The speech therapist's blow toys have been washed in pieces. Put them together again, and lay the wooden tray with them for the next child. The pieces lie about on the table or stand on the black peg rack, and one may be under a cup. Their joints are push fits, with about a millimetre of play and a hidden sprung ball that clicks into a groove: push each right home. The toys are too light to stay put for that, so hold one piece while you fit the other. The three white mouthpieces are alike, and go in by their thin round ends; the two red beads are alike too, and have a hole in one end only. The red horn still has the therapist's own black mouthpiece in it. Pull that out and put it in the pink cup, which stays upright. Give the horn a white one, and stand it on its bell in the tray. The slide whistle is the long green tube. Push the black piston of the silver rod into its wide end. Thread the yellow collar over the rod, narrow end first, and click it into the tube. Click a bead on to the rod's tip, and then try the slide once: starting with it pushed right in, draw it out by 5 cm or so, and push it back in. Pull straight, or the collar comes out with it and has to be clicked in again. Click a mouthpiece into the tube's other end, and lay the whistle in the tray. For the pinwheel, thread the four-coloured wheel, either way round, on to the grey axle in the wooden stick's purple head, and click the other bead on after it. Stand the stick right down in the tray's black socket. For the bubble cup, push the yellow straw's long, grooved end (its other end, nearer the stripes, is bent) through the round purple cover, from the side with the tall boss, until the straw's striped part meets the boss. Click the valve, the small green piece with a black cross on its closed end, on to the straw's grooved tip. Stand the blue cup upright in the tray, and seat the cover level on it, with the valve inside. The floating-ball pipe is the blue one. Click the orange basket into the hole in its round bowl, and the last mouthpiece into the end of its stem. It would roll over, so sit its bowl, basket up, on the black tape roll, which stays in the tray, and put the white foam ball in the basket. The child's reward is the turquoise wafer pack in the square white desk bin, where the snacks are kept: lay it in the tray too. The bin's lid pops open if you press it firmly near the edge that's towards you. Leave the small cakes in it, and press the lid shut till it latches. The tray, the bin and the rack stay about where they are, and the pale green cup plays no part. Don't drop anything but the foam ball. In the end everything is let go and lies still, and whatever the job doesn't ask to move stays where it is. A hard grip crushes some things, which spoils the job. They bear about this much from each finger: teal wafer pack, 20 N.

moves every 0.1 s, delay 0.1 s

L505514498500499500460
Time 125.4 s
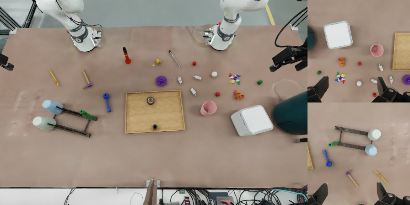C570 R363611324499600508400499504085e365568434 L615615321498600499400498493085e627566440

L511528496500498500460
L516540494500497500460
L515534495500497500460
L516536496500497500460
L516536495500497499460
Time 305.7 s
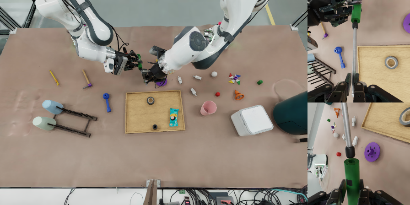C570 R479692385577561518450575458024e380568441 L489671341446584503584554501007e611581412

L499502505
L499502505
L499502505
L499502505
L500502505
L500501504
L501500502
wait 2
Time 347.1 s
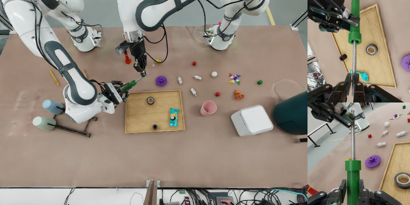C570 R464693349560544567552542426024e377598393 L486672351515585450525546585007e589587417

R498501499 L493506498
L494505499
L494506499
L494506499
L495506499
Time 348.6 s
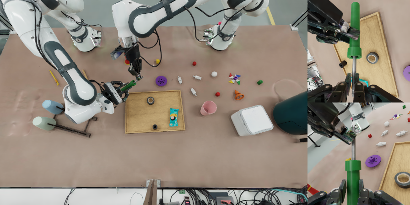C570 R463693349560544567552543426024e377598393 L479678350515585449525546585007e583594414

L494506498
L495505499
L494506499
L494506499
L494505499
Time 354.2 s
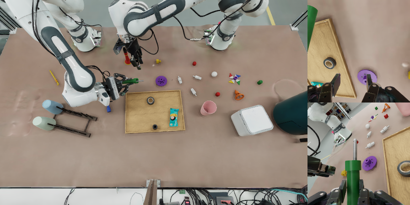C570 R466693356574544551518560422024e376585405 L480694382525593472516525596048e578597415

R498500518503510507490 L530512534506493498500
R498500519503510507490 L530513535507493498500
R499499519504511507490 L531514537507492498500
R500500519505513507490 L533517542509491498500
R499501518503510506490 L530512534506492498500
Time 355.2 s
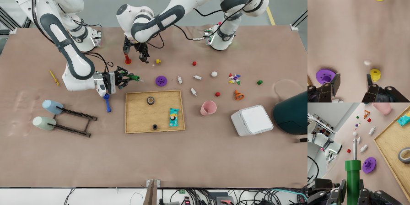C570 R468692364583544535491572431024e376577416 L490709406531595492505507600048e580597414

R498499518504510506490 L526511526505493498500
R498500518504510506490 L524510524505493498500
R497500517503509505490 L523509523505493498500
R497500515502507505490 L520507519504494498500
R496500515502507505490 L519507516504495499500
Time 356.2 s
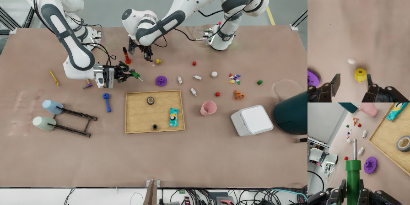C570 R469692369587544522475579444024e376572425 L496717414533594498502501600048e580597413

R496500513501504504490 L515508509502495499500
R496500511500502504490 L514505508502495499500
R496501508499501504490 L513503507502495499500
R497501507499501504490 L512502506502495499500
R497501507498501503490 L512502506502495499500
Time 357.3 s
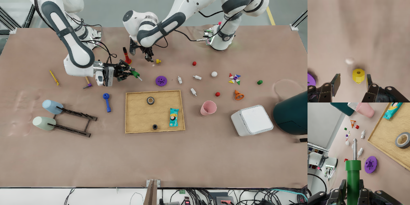C570 R469692371588544519471580448024e376571428 L497719415534594500500500600048e581597412

R497500508498500503490 L508500504501497500500
R497500507498500503490 L505497502
R497500506499500503490 L503495501
R497500505 L503494501
R498500505 L502494501
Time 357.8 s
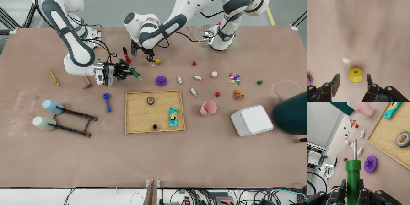C570 R469692372587545519471580447024e376571429 L499720416534594502498499600048e581597412

R498501505 L502494501
R498501505 L503494501
R498500505 L503494501
R498500504 L503494501
R498500504 L503494501
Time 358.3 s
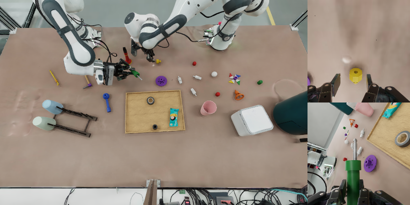C570 R469692372587546519470579447024e376571429 L499720416534594502498498600048e581597412

R498500503 L503494501
R498501503 L503494501
R498501503 L503495500
R498500503 L502495499
R498500503 L501497499
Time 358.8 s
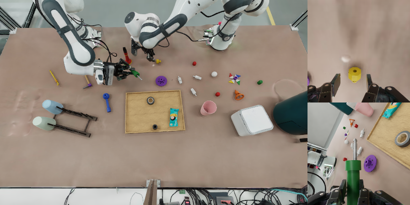C570 R469692372587546519470579447024e376571429 L499719416534594502497498600048e582597412

R498500503 L501498499
R498500503
R498501504
R498500504
R499500503
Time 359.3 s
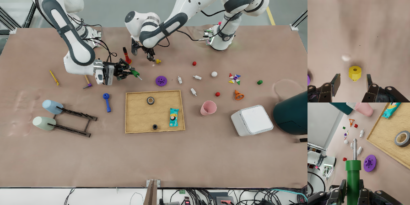C570 R469692372587546519469579447024e376570430 L500719416534594502497499600048e582596412

R499500502
L503508500499502500500
L506516501499503500500
L506516501499503499500
L507520498499504499500
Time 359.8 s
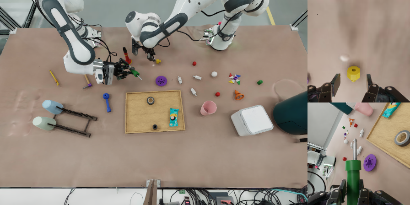C570 R469692373586547519469579447024e376570430 L501721418534594502498498600048e582596412

L505520495498504500500
L503519494498504500500
L502519494498504500500
L500518493498504500500
L499518493498504500500
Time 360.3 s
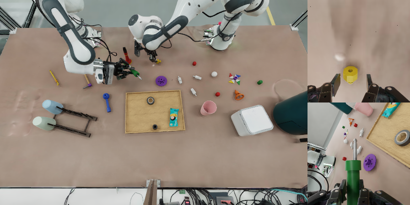C570 R469692373586547519469579447024e376570431 L504725418535594503498497600048e582596412

L498518492498504500500
L498519493498504501500
L497519493498504501500
L496519494498504501500
L496516494498504500500
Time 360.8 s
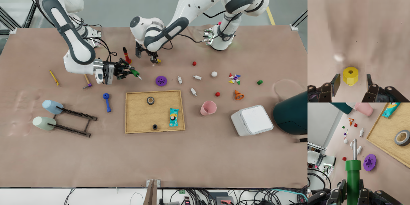C570 R469692373586547519469579447024e376570431 L505727418534594503498497600048e582596412

L495514494498504500500
L494513495498504500500
L493513495498504500500
L493513495498504500500
L493513495498504500500
L493513495498504500500
L493513495498504500500
L493512497499503500500
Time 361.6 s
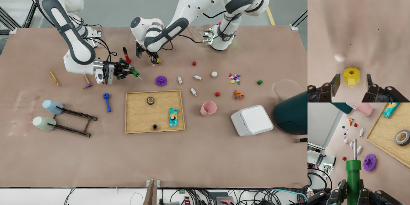C570 R469692373586547519469579447024e376570431 L506728417534594501500498600048e582597411

L493509498
L493505498
L493501496
L494499496
L495498497
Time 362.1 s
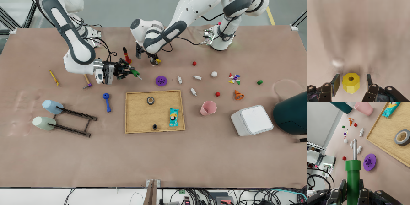C570 R469692373586547519469579447024e376570431 L505731417534594501502498600048e581599410

L497499498
L498499498
L498499498
L498499498
hold
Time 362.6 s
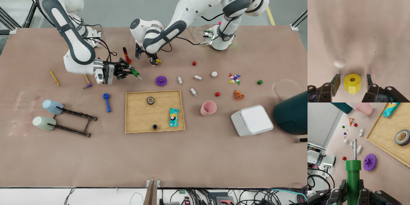C570 R469692373586547519469579447024e376570431 L504731417534594500502499600048e581599410

hold
hold
hold
hold
hold
hold
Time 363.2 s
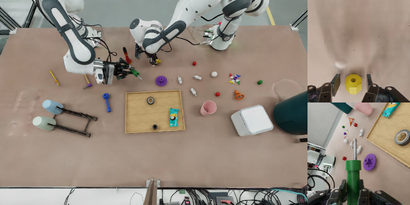C570 R469692373586547519469579447024e376570431 L504731417534594500502499600048e581599410

hold
L500500500500500500460
L500500500500500500460
L500500501500500500460
L500500501500500500471
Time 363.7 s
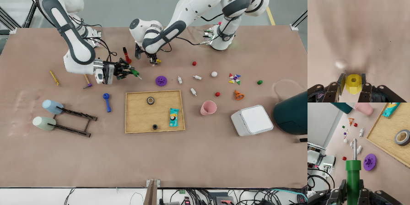C570 R469692373586547519469579447024e376570431 L504731416534594500502499600030e581599410

L500500501500500500471
L500500500500500500471
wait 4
L501490500
L501480500
L500470495498495501490
L500461491497490502490
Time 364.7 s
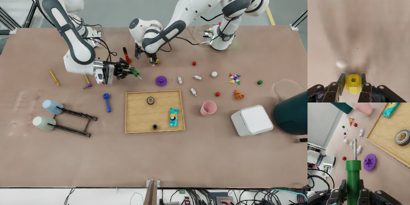C570 R469692373586547519469579447024e376570431 L504730416535594500502500600030e581599411

L502458485495483504490
L505457481494479504490
L507460480494476505490
L508463480495474505490
L508467481495473505490
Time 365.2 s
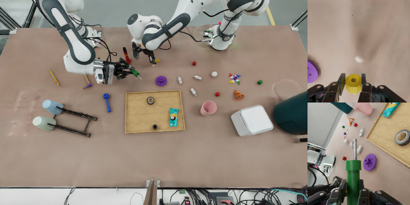C570 R469692373586547519469579447024e376570431 L501719408530595498482508598030e584594412

L507469480495473505490
L506471479495473506490
L504472479495473506490
L503471478496473506490
L503471478496473506490
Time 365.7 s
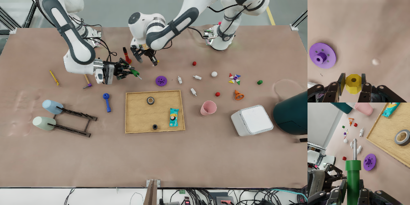C570 R469692373586547519469579447024e376570431 L501711399526597499451514586030e589589414

L502470477496473507490
L501470477496473507490
L501471477497473507490
L501471477497473507490
L500472476498472507490
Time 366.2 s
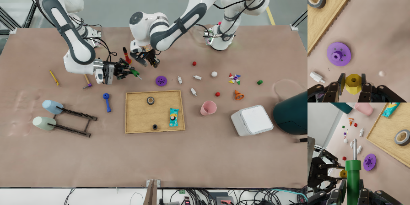C570 R469692373586547519469579447024e376570431 L500704389521598500426516565030e592586416

L500473476498472507490
L500474475498472507490
L499474475498472507490
L499475474499472507490
L498475474499472507490
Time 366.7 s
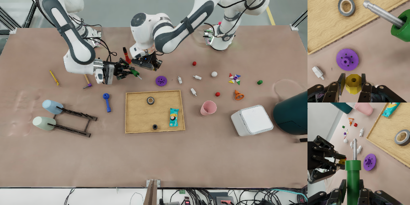C570 R469692373586547519469579447024e376570431 L499697378515599500408514536030e594585416

L498477474499473507490
L498477473500473507490
L497478474500472508490
L497479473501472508490
L496481472501472508490
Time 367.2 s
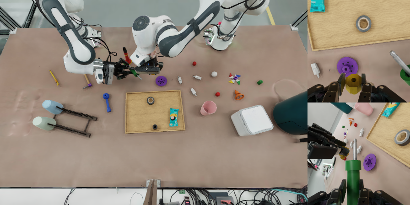C570 R469692373586547519469579447024e376570431 L498691365509600501400509500030e594585415

L495482472501472508490
L494483471502472508490
L492485471502473508490
L490486471503473508490
L488488470504473508490
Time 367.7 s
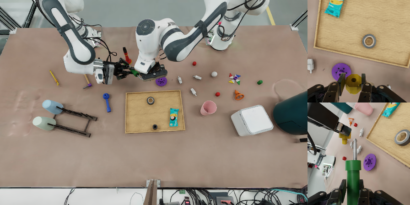C570 R469692373586547519469579447024e376570431 L498686353503600500405503468030e595586413

L485489471504473508490
L485490474504475507490
L486491481504480506490
L482493490504485505490
L480495497504489505490
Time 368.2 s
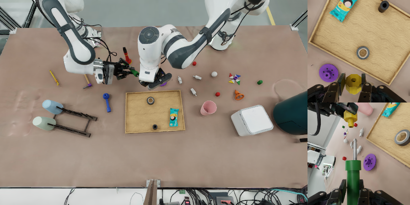C570 R469692373586547519469579447024e376570431 L496684343498600500417499444030e594589410

L481495502504492504490
L483496506504495504490
L486496507504497503490
L488497508503498503490
L490496507503498503490
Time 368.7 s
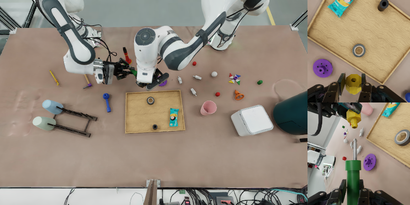C570 R469692373586547519469579447024e376570431 L491685344497600501421498439030e591592409

L491496507503498503490
L491496507503498503490
L492496506503498503490
L493496504503498503490
L494495503503498503490
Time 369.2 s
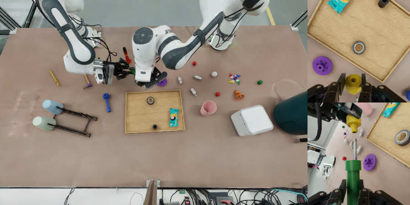C570 R469692373586547519469579447024e376570431 L490685346497600501421498439030e590592409

L495495502503498503490
L495494502503498503490
L495494502503498503490
L495494502503498503490
L495495502503498503490
L495495502503498503490
L496495502502499503490
L496496502502499503490
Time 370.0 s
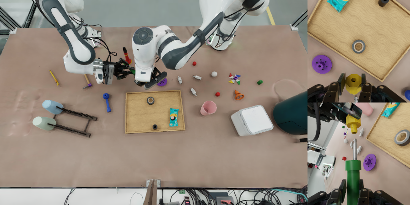C570 R469692373586547519469579447024e376570431 L489685346496600502421498438030e590592409

L497496502502499502490
L497496502
L497496502
L497496502
L497496502
L498497501
L499498500
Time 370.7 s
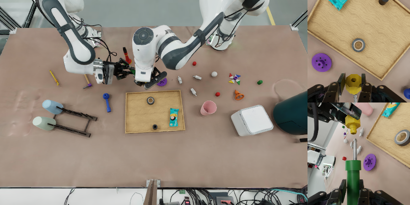C570 R469692373586547519469579447024e376570431 L488685346495600503422498437030e590592409

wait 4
L500501501
L499503502501501501490
L499505502501502502490
L498507502502502502490
L498507502
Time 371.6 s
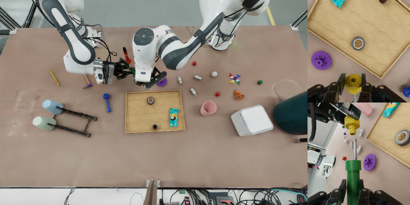C570 R469692373586547519469579447024e376570431 L488684347494600505422498437030e590592409

L498507502
L497505502
L497504502
L497503502
L497503502
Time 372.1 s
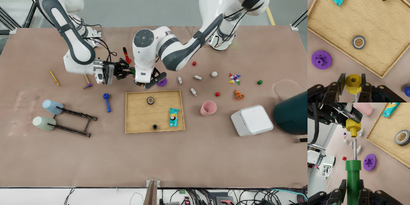C570 R469692373586547519469579447024e376570431 L488686347494600506422499437030e590593409

L497503501
L498503501
L498503501
L498503501
L498503501
L498503501
L498503501
L499503501
L500502502
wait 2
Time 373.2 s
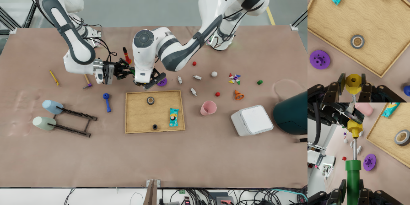C570 R469692373586547519469579447024e376570431 L487686347493600506422498438030e589593409

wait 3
L502499501
L502499500
L503499499
L503499499
L503499499
L502498499
L502498500
L502498500
L502498500
L501499502
L499499503
L498500505
L496500507
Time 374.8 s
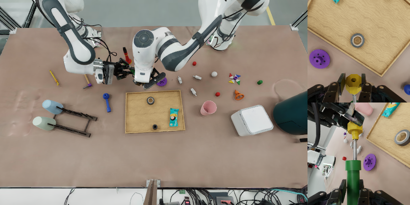C570 R469692373586547519469579447024e376570431 L486687348492600506421498438030e590593409

L497500506
L496500507
L496500507
L496500506
L495500507
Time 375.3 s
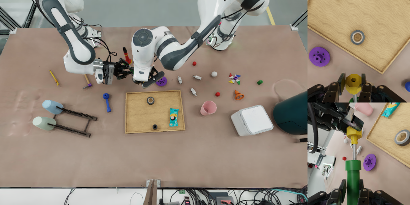C570 R469692373586547519469579447024e376570431 L485687351492599507421498439030e589593409

L495500507
L495500507
L495501507499497499490
L494501508499497499490
L495501506499497499490
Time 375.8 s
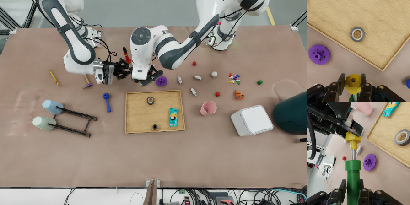C570 R469692373586547519469579447024e376570431 L483687353492599507420498440030e589593410

L494500507499497499490
L494501507499497499490
L494501507499497499490
L494501507499497499490
L494501506499497499490
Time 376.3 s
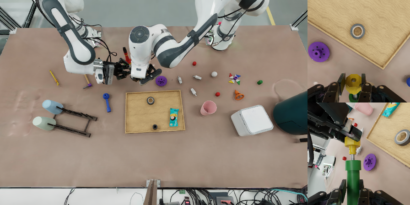C570 R469692373586547519469579447024e376570430 L482688355492599507420498440030e588593410

L495501505
L496501504
L497501503
L497501502
L498501502
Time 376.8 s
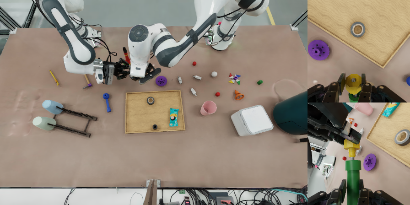C570 R469692373586547519469579447024e376570430 L481687356492599507421498439030e588593410

hold
L500501498
L501501497
L501501497
L501501497
L501501497
L501501497
L501501497
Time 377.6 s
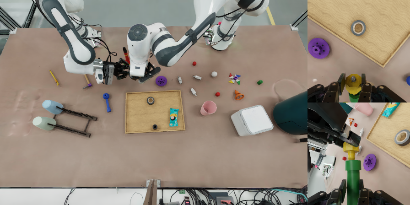C570 R469692373586547519469579447024e376570430 L480688357492599507422498438030e587593411

L501501497
L500501498
L500500498
L500500498
L500499498
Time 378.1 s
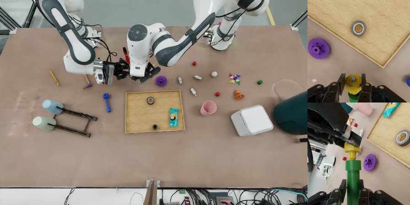C570 R469692373586547519469579447024e376570430 L480688357492599507422498438030e587593411

L500499498
L500499498
L500499498
L500499498
L500499498
L500499498
L500499498
L499500498
L498500498
L498500498
L498500498
L498500499
L498500499
L498500499
L498500499
L498500499
L498501499
L499501499
L499501499
hold
hold
hold
L499501499
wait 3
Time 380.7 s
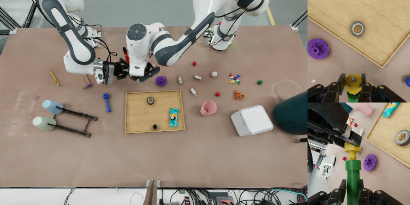C570 R469692373586547519469579447024e376570430 L480688356493600506422498438030e587593411

hold
L499501501
L499501502
L497502504
L496502506
L494503508
L493503509
L492504510
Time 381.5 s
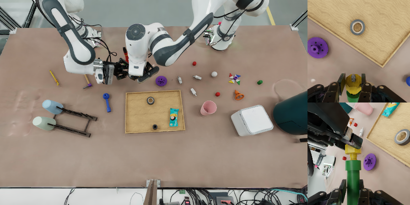C570 R468692373586547519469579447024e376570430 L479689358493600506422498438030e586594411

L492504510
L494503507
R501499499 L493503508
R501498498 L492503509
R501498498 L491503510
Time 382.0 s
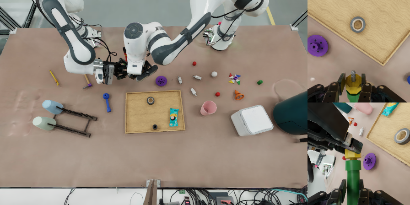C570 R468692374586547519469579447024e376570430 L477689360493600505422498438030e585594412

R501498498 L490504511
R501498498 L490504511
R502497497 L491503510
R502497497 L491502510
R502497497 L491502510
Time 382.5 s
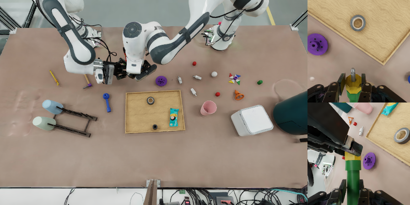C570 R468693374586547519469579447024e376570430 L477690361494600505422498438030e584594412

R502497497 L491502510
R502497497 L491502510
R502497497 L491502510
R502496497 L491502510
R502496496 L491502510
R503496496 L491502509
R503496496 L494500506500501501490
R503496496 L497499503
R503496496 L500497499500501500490
R503496496 L502495496499501499490
R503496497 L503496496499501499514
R502497498 L502497498500501499513
R502498500 L502498500500501499513
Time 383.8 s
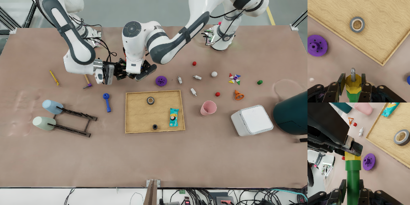C570 R468692373586548519469578446024e376570430 L477689360494600504422498438033e584595412

L502499501500501499506
R500501504 L503499499
R499503505 L505499498
R499503506 L505500497
R499503506 L506500496
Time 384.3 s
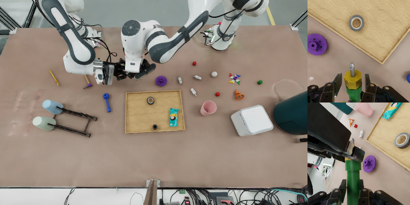C570 R469691372586547519469578446024e376570430 L476689361494600504421498438043e584595412

R499503506 L506500497
R499503505 L506499497
R498503505 L505499497
R499503505 L506494497
R499502504 L506489497
R499502504 L507481497
R499502504 L508475497
R499502504 L508469498
R499502504 L509465499
R504501504498497500490 L524471508503506498500
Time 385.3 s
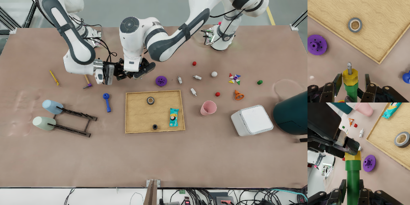C570 R469692372586547519469578446024e376570430 L475684359494600503422497437043e584594413

R509500503495494500490 L538479517504511497500
R514500502491490500490 L550486524506515496500
R513500500491491500490 L548491523506513497500
R514501497490489501490 L553493527507513497500
R514503495489488501490 L557494530508515497500
